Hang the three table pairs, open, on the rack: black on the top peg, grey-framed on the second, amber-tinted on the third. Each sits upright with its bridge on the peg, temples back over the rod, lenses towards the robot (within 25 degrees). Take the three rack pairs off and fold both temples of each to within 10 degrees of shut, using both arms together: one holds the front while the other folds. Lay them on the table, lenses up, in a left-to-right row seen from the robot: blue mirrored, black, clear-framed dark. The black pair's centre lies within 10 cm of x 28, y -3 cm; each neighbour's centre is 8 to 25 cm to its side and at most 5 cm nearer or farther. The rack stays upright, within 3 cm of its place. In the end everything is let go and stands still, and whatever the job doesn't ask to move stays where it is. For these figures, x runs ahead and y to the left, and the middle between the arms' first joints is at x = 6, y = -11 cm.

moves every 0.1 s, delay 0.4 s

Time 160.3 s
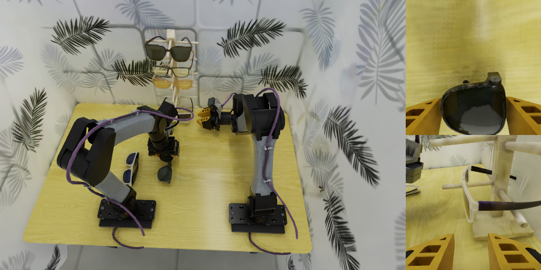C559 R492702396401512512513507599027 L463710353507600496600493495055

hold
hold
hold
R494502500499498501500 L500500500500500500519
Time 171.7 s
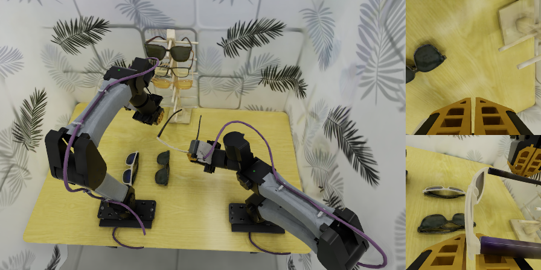C559 R485674340412533534523467592005 L461673371525596512543478587000

L499502499
hold
hold
hold
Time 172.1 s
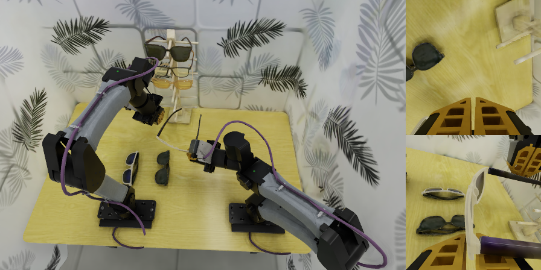C559 R485673340412531534523466591005 L461671370525596514543476587000

L512498494
L524495489
L533494482
L533492481
L527492479501496499500
L522494477500495499500
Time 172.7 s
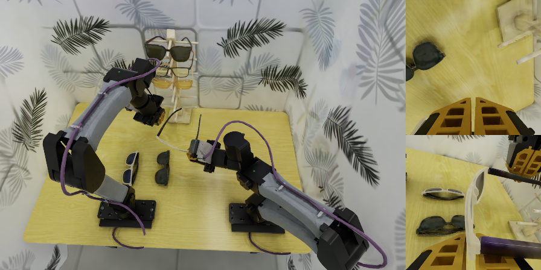C559 R485673340411531534523466591005 L463672369525596513544477587000

L516496474500495499500
L512500470500495500500
L506501480500495501500
L501501491499496501500
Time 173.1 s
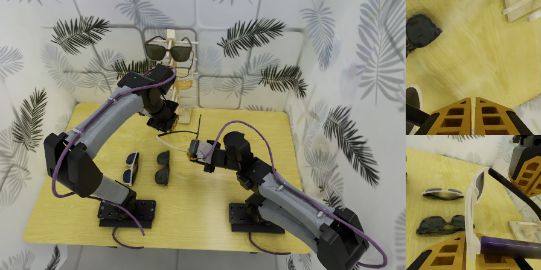C559 R485673340411531534523466591005 L475670362525596513547476585000

L503488497495498497500
L507473499492501492500
L521466499491502489500
L532470497490504488500
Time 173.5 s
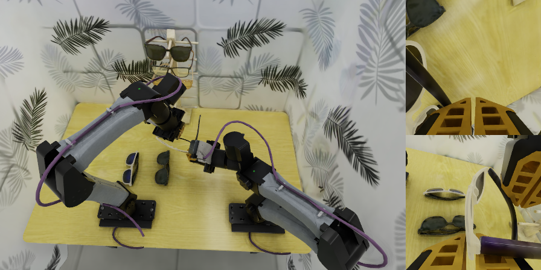C559 R484673339411532533523467592005 L480669354526595516544473586000

L537483493488505490500
L541490492487504491500
L546490492487504490500
L545489494489504490500
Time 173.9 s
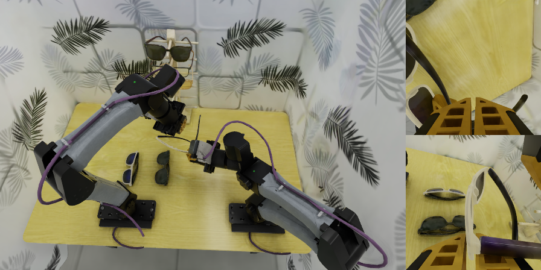C559 R484673339411532533523467592005 L483660356533593517542470585000

L537503499491503492500
L530516503493502494500
L514524506495500497500
L500529506496500500500
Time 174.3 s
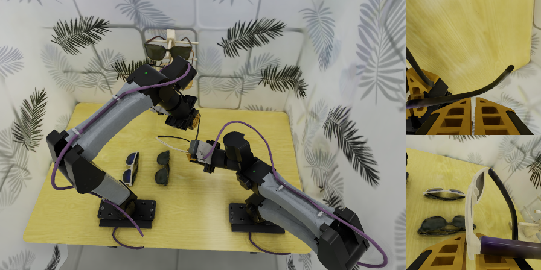C559 R484673339411531533523467592005 L496656356542590508543473586000

L484525504499499503500
L472517504502499505500
L472506505504499504500
L470500505507499506500
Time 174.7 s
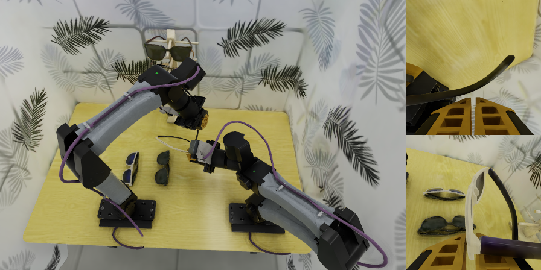C559 R484673339411531533523467592005 L500660356544590505543474587000

L470502504507499509500
L468506503506499511500
L469507503505499511500
L473508499503499510500
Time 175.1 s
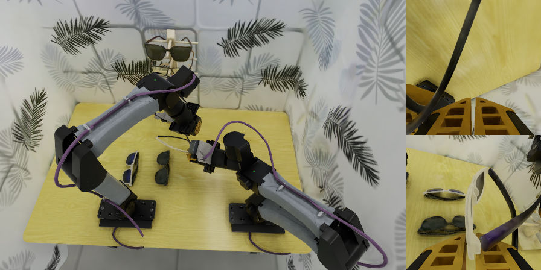C559 R484673339411531533523467592005 L494666356540592505542477588000

L477507495501500508500
L480507494500500507500
L482506494500500506500
L483506494500500505500
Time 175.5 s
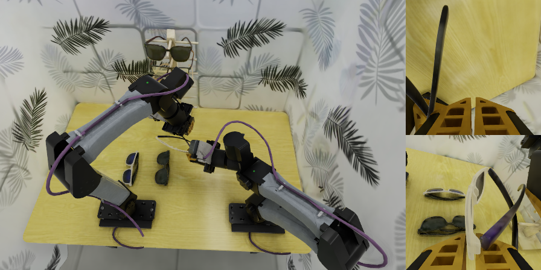C559 R484673339411531533523467592005 L487667357533593513542473587000

L484506493500500505500
L485505493500501505500
L488504495500501504500
L491503497499501504500
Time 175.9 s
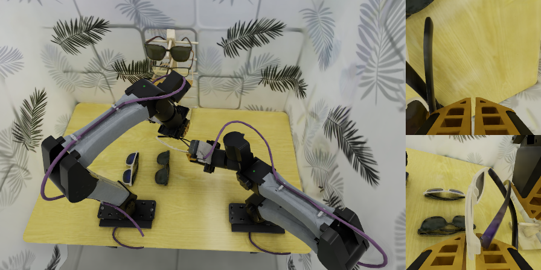C559 R484673339411531533523467592005 L483668355529595515542474587000

L492504497498501504500
L492504497498501503500
L492504497498501503500
L493504497498501503500
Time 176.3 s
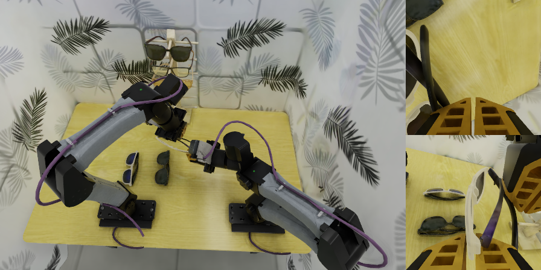C559 R484673339411531533523467591004 L481669355528595516542473587000

L493504497498501503500
L493504497498501503500
L494503497498500503500
L495503496498500503500
L496503496
L497502497
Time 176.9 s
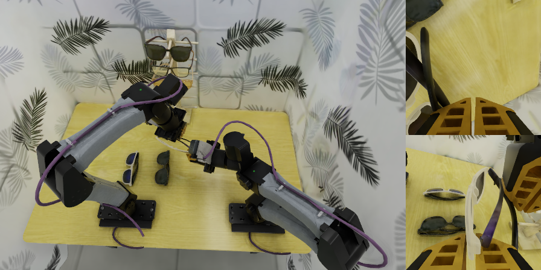C559 R484673339411531533523467592004 L481669355527595516542473586000

L499502498
hold
hold
hold
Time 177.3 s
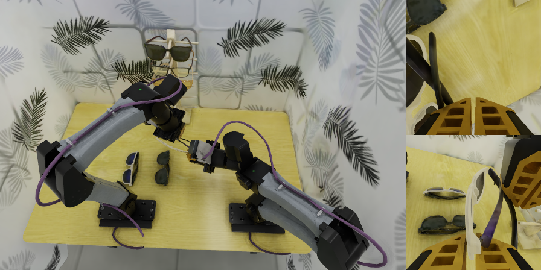C559 R484674340411532533522467592004 L480669354526595516543474586000

L496486498499500500514
L493472498499500499506
L492465498
R500499501491504504497 L492473499503502492507
R500500500482507508497 L494485502506503486512
R500500499464513516497 L493496502508504480522
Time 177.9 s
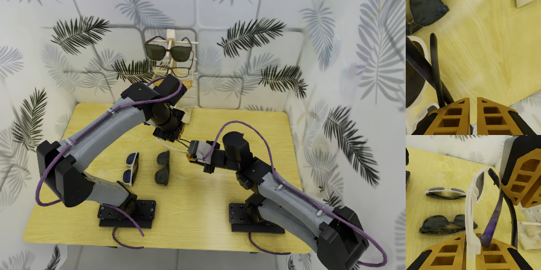C559 R484674339411532533522467592004 L478668353524596514543477587007

R500500499450518522497 L497499503511505475516
R500500499439522526497 L504499508513507472523
R500501499434523528497 L508497513516508470516
R500501499432524529497 L509495516518509469524
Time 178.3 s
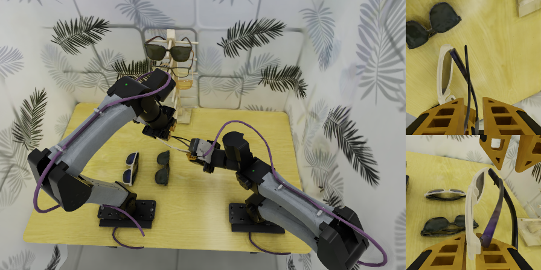C559 R484674340412532534529481594005 L469665350525596513541477588021

R500501499432524529497 L509494517519509469516
R500501499451517521497 L513493517519510472517
R500501499469510513497 L517492517519510476509
R500501499484505507497 L518488517518510481505
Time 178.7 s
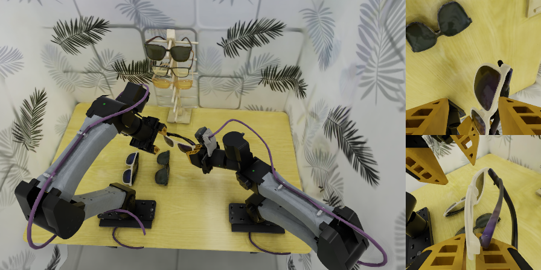C559 R484674340412532534544535582005 L464671347540590516535469588048

R500501499491502504497 L519485518517507485500
R500501499495501502497 L518484519516506488500
R500501499497500501497 L518486518515504490500
L517487518514504491500
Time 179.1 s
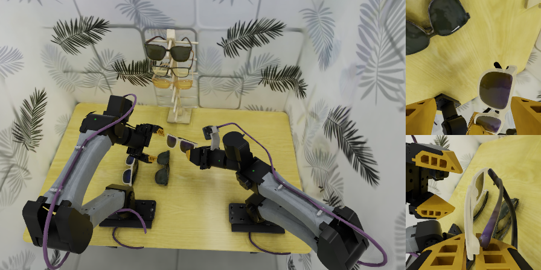C559 R484673340412532534546575549005 L462677347557580519530459586068

L518487517513503492500
L518487516512503492500
R500501498 L516486516511502492500
R499501498 L513484516511501492500
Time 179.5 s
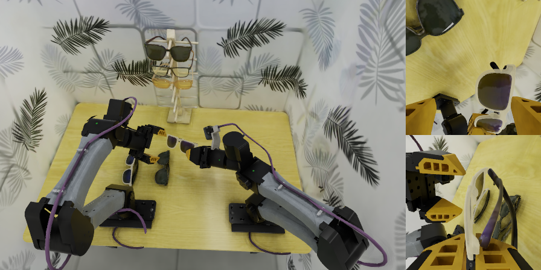C559 R484673340412532534545578543005 L464679348561577521530454583068

R499501498 L512483516510501493500
L512482516510501493500
L512482515510501493500
L512482515510501493500
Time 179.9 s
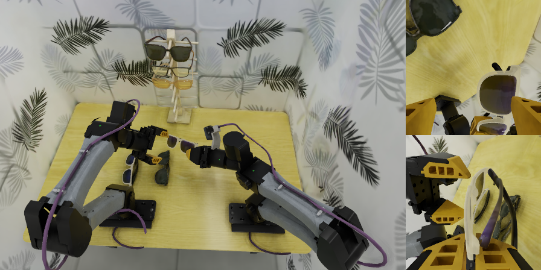C559 R484673340412532534545578543005 L466680348562576521531452582068

L510483514510501493500
L508485512508501494500
L506488510507501496500
L504492507505501497500
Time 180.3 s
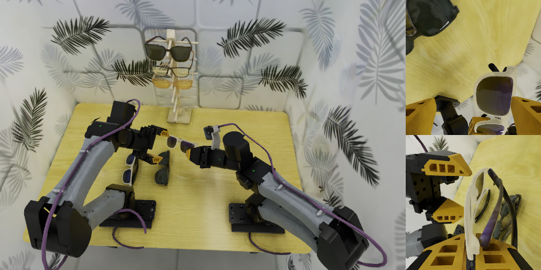C559 R484673340411532534544579543005 L466679349562575522530451581068

L503494505504501498500
L501496503
L500498502
hold
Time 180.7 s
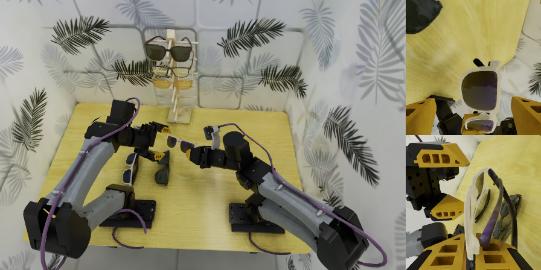C559 R484673340411532534544579543005 L468677351565571526529445579068

hold
hold
L502503502499499501500
L505506503
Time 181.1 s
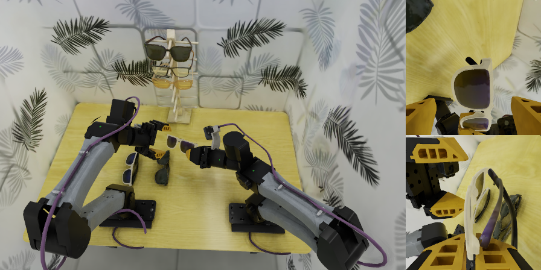C559 R484673340411532534544579543005 L469676352567569527528443577068

L505506503
L504510504498497501500
L503514504497496501500
L503517503496496502500
L502520503495496503500
L502521504495496503500
L501522504495495504500
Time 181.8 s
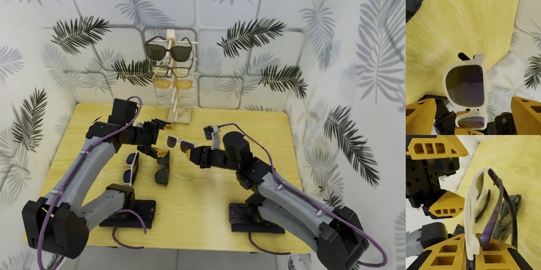C559 R484673340411532534544578543005 L471675353569567528528441576068

L499521503495496504500
L497518503496496504500
L496517503497496504500
L496517501497497505500
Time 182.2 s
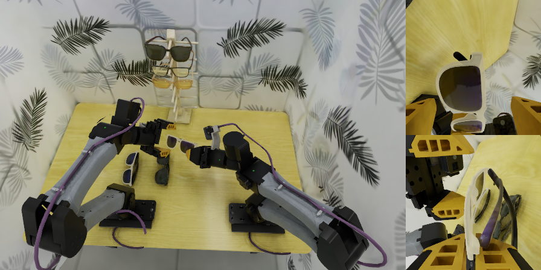C559 R484673340411532534544578543005 L473676353570566527526441577068

L495517501497497505500
L495516501497497505500
L496514500497497504500
L497509500498498503500
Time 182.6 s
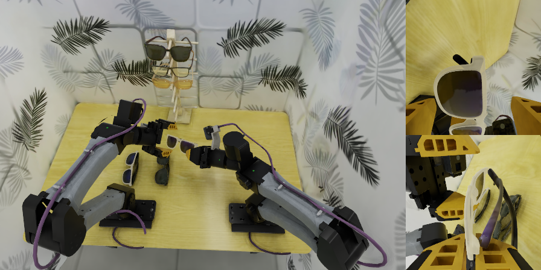C559 R484673340411532534544578543005 L474677354570566527525442577069

L499504500
hold
hold
hold
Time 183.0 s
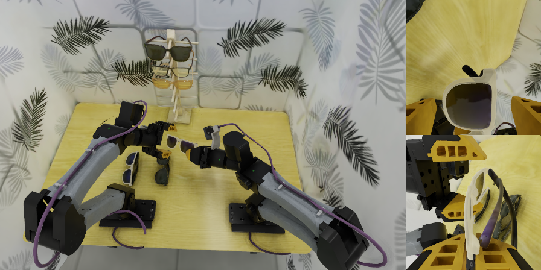C559 R484673340411532534544578543005 L473680354567569527525445579069

hold
L500500499500501499466
L500500499500501499466
L500500499499500500482
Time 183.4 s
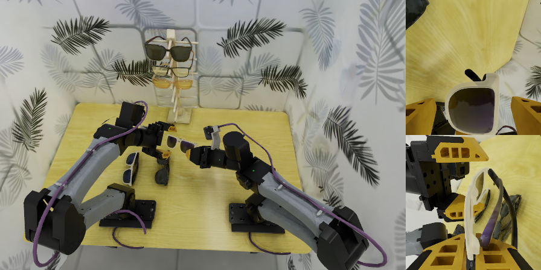C559 R484673340411532534544578543005 L473681354566570528525445580069

L500499500500500499490
L500499500500500499490
L500499500500500499490
hold
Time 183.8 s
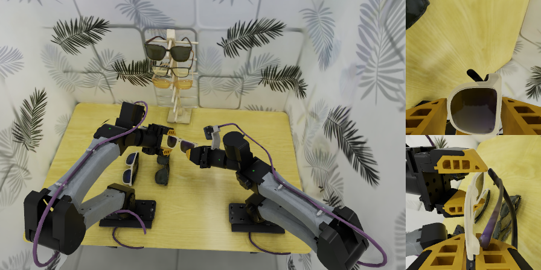C559 R484673340411531534545578543005 L473681354566570528525445580045

hold
hold
hold
hold
hold
L501499499
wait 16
R500500500500500500514
R500500500500500500507
hold
L498501502
L498501502
L498501502
L498501502
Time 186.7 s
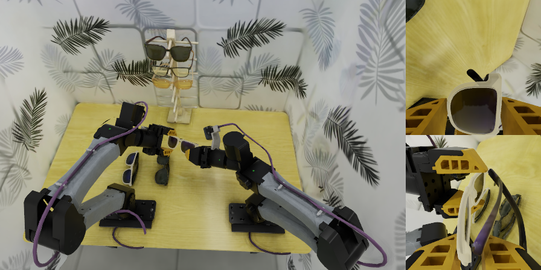C559 R484673340411532534544578543013 L474680353568569526525445580045

R513496495 L497501503
R526492490 L497501503
R534500493 L497501503
R534512496 L498502502
R527530501497496497494 L498502502
R521540503496493498494
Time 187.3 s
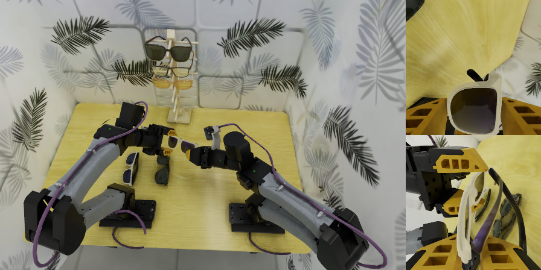C559 R486672339411531534544579543012 L474680353568569526525445580045

R510528498498492499500
R494515500501492501496
R481502505506492502500
R476493504507494502500
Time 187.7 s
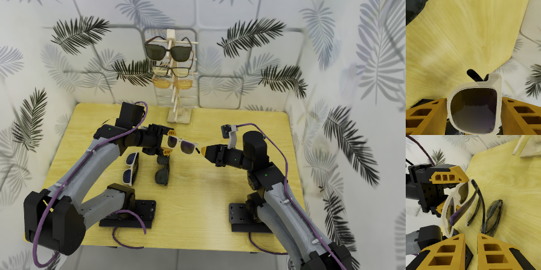C559 R498675343414530541547578541004 L473681354567569527525445580045

R477488504505498502500
R480480504506502502500
R482475505506504502500
R489477508505505502500
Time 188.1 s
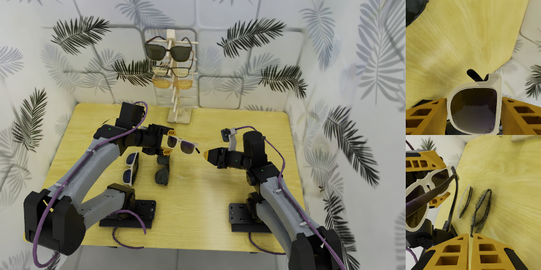C559 R498683343412534533546579540000 L473681354566570527525445580045

R495478511505506503500
R512475509505506503500
R526473502506505503500
R532474498505503502500
